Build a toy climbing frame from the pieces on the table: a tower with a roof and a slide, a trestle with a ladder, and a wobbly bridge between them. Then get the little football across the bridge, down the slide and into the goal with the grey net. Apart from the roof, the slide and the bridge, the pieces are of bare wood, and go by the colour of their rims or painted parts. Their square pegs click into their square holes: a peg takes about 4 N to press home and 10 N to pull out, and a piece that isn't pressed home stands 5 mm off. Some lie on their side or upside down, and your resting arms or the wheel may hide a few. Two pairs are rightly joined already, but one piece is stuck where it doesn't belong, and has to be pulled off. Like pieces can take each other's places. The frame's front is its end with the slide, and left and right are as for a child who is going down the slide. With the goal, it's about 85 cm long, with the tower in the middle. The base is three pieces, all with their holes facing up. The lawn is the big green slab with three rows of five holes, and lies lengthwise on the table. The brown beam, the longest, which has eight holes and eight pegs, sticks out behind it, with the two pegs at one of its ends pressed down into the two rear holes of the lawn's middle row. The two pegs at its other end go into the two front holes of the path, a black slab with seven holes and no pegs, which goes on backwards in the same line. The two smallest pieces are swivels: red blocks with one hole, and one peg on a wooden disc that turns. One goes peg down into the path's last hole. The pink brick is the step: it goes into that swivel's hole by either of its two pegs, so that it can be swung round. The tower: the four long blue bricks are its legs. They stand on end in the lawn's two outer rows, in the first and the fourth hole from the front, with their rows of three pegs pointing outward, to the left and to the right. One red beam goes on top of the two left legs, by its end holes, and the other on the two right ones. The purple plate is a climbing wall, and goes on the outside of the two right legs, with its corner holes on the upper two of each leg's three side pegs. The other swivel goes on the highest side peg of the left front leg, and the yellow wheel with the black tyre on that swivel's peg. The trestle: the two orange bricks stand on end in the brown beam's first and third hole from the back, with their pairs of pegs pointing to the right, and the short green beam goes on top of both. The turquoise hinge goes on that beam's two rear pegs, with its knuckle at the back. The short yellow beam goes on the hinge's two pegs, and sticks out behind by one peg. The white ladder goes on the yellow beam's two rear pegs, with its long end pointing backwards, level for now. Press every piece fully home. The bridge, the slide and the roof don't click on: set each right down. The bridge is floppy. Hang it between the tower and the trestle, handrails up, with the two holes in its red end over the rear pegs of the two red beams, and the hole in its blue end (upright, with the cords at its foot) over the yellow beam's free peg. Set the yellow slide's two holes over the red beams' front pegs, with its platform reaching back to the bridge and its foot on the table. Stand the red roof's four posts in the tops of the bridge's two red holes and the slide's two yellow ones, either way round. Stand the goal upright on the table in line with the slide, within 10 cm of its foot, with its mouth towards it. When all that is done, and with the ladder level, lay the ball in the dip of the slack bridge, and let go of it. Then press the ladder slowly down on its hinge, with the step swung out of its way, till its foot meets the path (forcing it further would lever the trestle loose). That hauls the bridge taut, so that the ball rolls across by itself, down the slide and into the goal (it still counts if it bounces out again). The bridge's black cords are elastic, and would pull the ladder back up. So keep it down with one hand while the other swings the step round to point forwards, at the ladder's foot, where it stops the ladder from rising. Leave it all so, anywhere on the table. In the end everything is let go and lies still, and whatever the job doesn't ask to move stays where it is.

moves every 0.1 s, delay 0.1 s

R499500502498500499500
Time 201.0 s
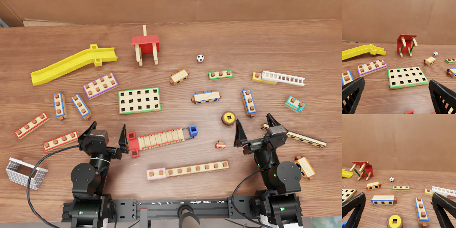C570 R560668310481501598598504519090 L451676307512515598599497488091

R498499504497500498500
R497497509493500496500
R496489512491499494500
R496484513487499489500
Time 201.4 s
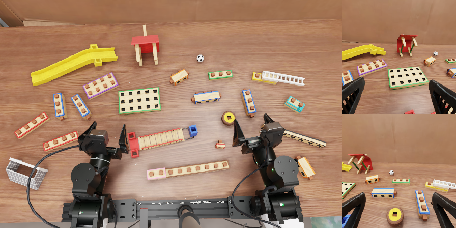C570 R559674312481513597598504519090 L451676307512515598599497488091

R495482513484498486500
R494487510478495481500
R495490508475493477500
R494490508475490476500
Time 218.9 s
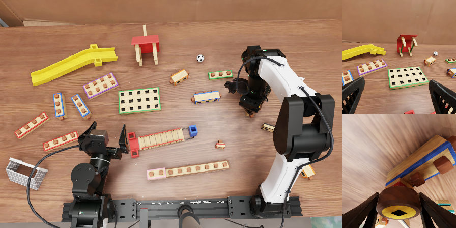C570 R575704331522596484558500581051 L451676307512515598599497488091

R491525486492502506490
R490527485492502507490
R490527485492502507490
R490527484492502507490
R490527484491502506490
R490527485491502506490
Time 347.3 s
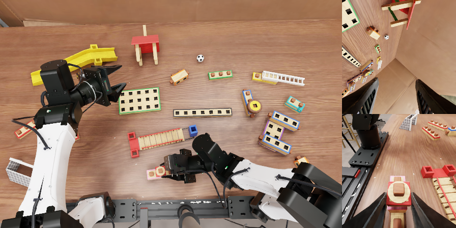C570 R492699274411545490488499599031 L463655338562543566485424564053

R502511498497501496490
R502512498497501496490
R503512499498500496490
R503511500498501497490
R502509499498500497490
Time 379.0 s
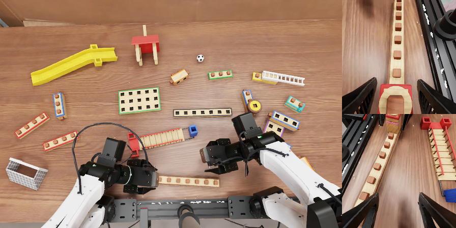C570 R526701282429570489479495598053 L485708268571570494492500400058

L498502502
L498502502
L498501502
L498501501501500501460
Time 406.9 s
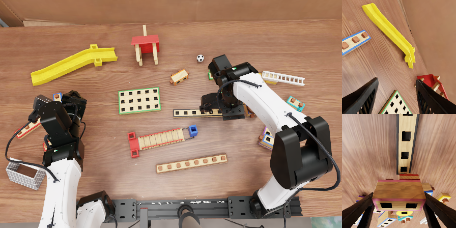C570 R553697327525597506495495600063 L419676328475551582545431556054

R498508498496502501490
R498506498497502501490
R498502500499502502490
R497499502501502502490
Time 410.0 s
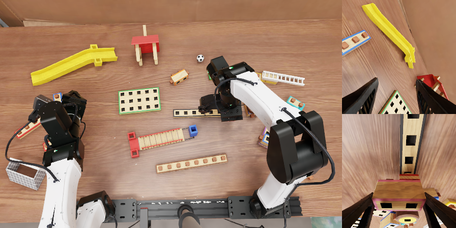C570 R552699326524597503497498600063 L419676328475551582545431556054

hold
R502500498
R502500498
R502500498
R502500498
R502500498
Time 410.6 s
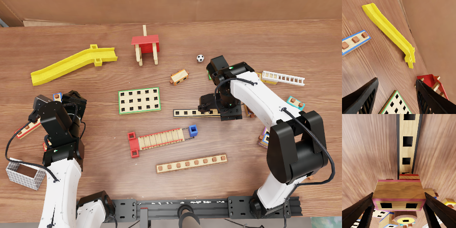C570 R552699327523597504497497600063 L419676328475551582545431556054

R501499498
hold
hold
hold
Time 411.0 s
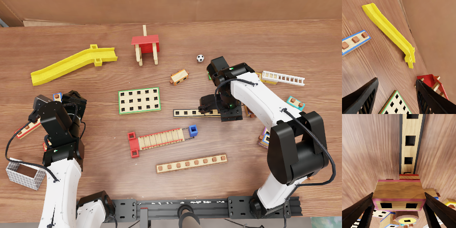C570 R552699326524597503497497600063 L419676328475551582545431556054

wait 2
R501500500
R502500500
R502500500499500499490
R502500501
R502500501
R502500502
R502500502
R501500502
R500500502
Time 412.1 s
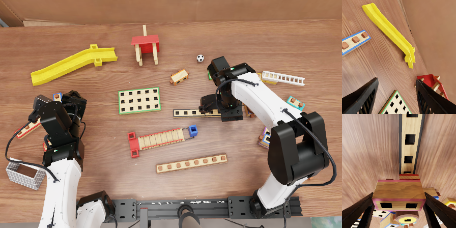C570 R553699326524597504497497600063 L419676328475551582545431556054

R500500502
R500500502
R500500502
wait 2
R500502500
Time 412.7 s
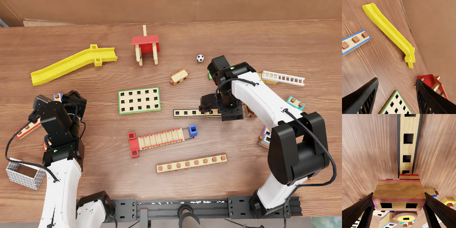C570 R553699327524597504497496600063 L419676328475551582545431556054

R500502500
R500502500
hold
hold
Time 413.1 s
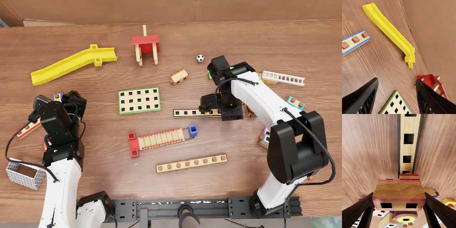C570 R553699327524597503497497600063 L419676328475551582545431556054

hold
R499500500
R498500499
R498500499
R497500499499499501490
R498500499
R498500499
R497500498
R497500498
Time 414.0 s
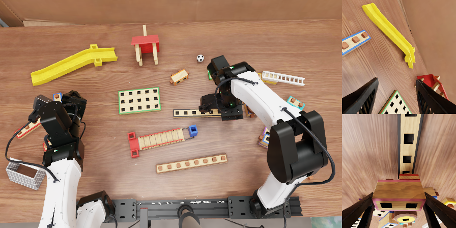C570 R553699327524597503496498600063 L419676328475551582545431556054

R498500499
hold
hold
hold
R498500499
R498500500
R498500500
R499500499
R499500499
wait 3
R500501499
R500502499
R500504499499500499490
R500505498
R500507498498500499490
R500508498
R501507498498500499490
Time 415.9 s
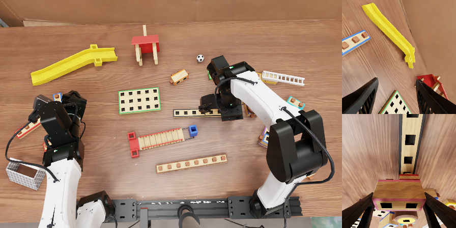C570 R553700326524597502496499600063 L419676328475551582545431556054

R500506498
R500505498
R500504499
R500504498
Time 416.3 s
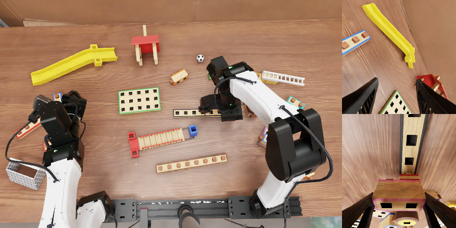C570 R553701326524597501496500600063 L419676328475551582545431556054

R500504499
R501504498
R501503498
R501502498
R501502498
R501502498
R501502498
R501502498
hold
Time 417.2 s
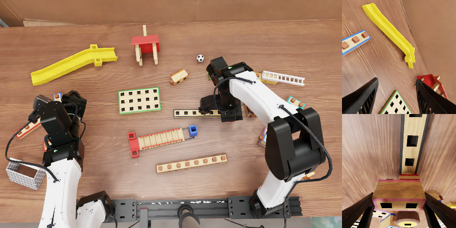C570 R553701326525597500496501600063 L419676328475551582545431556054

hold
hold
R499504499
R498507499500500501490
R497509495498500502490
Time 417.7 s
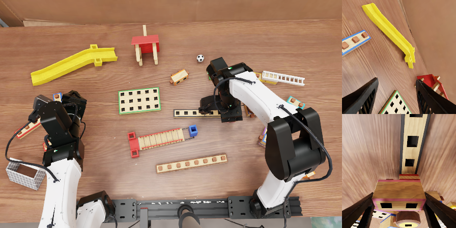C570 R553702326525597500496501600063 L419676328475551582545431556054

R496510492496501503490
R495512489494501503490
R494517485491501504490
R494520481489501505490
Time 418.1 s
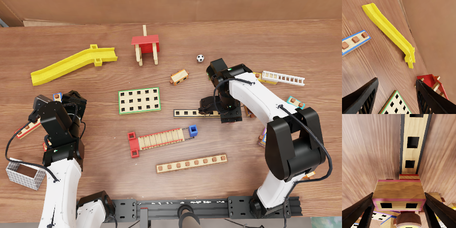C570 R553703326524597500497500600063 L419676328475551582545431556054

R493524477487500505490
R492527474486500506490
R492529472485501506490
R491527474485501506490
R491527474485501506490
R491527474485500506490
R491527474485500506490
R493519482490500505490
R495510491494499503490
R497504496497499502490
R499500500499499500490
R500498500
R500496501500499500490
R500496502
R500496502
R500496502
R500496502
R500496502
R500496502
R500496502
R500496502
R500498502
R500500501
R501500501
R501499501
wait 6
R501499501499499500523
R501499501499499500523
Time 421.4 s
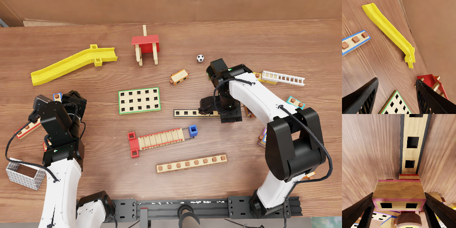C570 R553703326524597501497500600066 L419676328475551582545431556054

R501499502500500500519
R500498502
R499498502
R500498502
R499495503502500500500
R499493503503500501500
R497483503503500501500
R495474503503500501500
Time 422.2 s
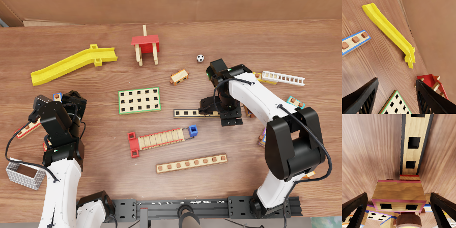C570 R553703325525597500496501600085 L419676328475551582545431556054

R485463496504500503500
R475457489505499505500
R459460470506498508492
R447467458508498512492
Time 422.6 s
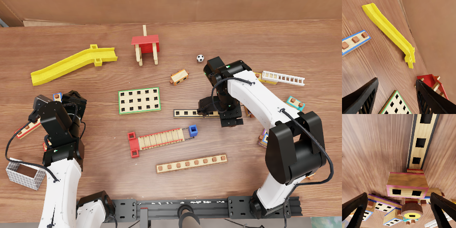C570 R548694321524597499492502600081 L419676328475551582545431556054

R442482443506499515491
R445497431501501515494
R450509429498502514493
R452515429497503514500
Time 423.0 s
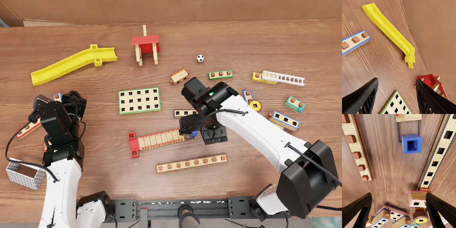C570 R529691302512599505484496599070 L419676328475551582545431556054

R462519438496503512500
R471521446495502510500
R484523464496503507500
R491523475497503505500
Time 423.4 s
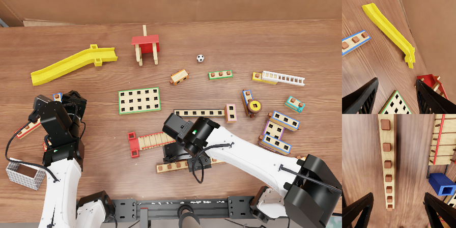C570 R518699285502600503481498598069 L419676328475551582545431556054

R497517486498503503500
R500513490498502502500
R501508493498502501500
R501506492
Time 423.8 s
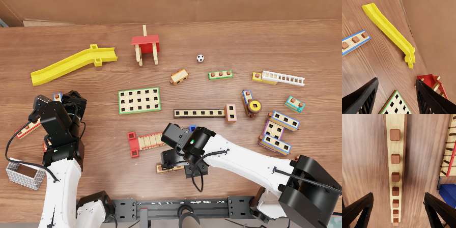C570 R517703283500600503483497598069 L419676328475551582545431556054

R501504493
R501504493
R501504493
R501504493
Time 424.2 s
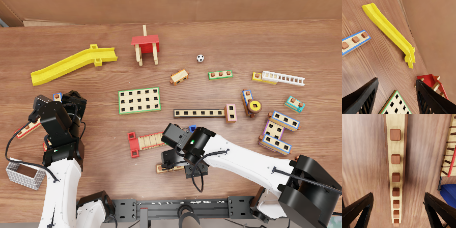C570 R517704283500600502483498599069 L419676328475551582545431556054

R501503495
R500501497
hold
hold
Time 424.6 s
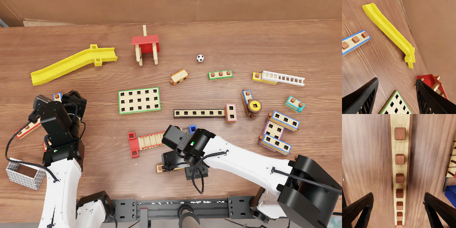C570 R517704281500600501484499599069 L419676328475551582545431556054

hold
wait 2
R500502502
R501504503
R502510503
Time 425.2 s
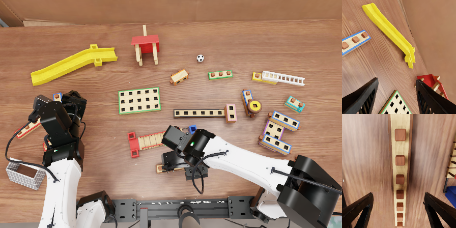C570 R517705281499600501484499599069 L419676328475551582545431556054

R504515503
R504520503
R505523502
R505521501
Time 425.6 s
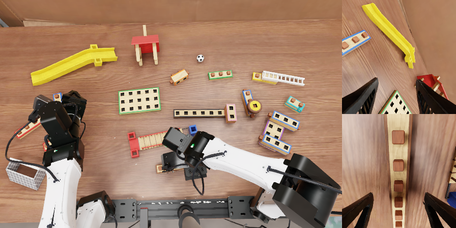C570 R516710282497600502484498599069 L419676328475551582545431556054

R506518501
R505512501
R505509501
R504506502
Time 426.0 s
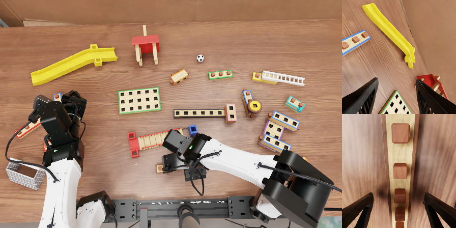C570 R517714281498600501484498599069 L419676328475551582545431556054

R504505502
R504504502
R504504502
R504504502
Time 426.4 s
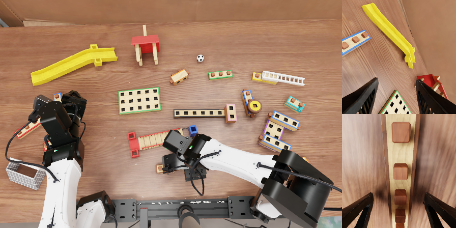C570 R517714281498600501484498599069 L419676328475551582545431556054

R503503502
R502502502500500500460
R501501502501500500460
R501500501500500500460
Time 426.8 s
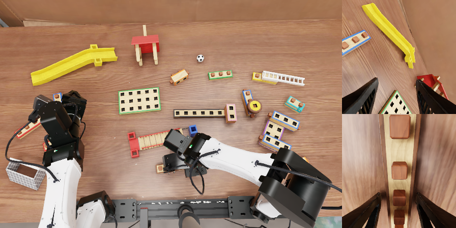C570 R517715282499600501484499599039 L419676328475551582545431556054

R500500500500500500469
R500500500500500500469
R500500500500500500469
hold
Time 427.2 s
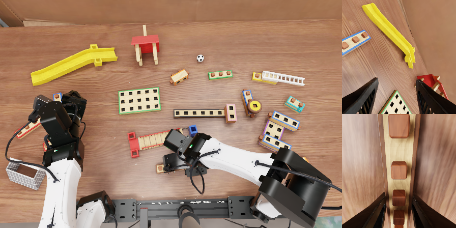C570 R517715282499600501484499599031 L419676328475551582545431556054

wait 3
R499497501501500501490
R498495501502500502490
R497487502502500503490
R497479502502500503490
R495462504503500506490
R491447507504501509490
R479430518509501521490 L504494499499502499500
R471421524513500531490 L509488497499505498500
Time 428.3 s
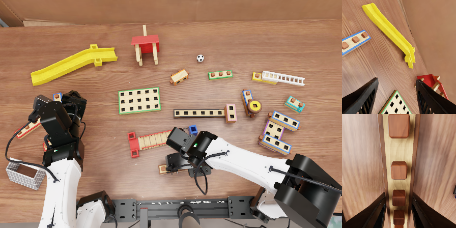C570 R519707282498600501484499599031 L419676328475551582545431557054

R469413529518497539490 L522471495498512494505
R469410529521494543490 L533454495499518491505
R470408530527491545490 L545441492500524487507
R475410526530489544490 L554437488499528484505
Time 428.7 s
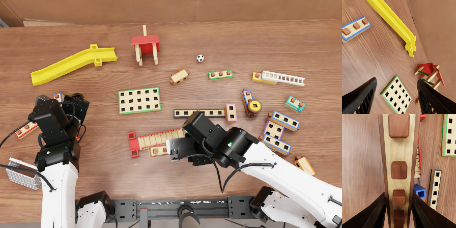C570 R511682293459588522491472595031 L426671323489561579545433559060

R483420518532488539490 L562438483498532481506
R489432512532488534490 L567439480499534479500
R493442507532488529490 L569442475498534477506
R497448503532490525490 L569445472497534476500
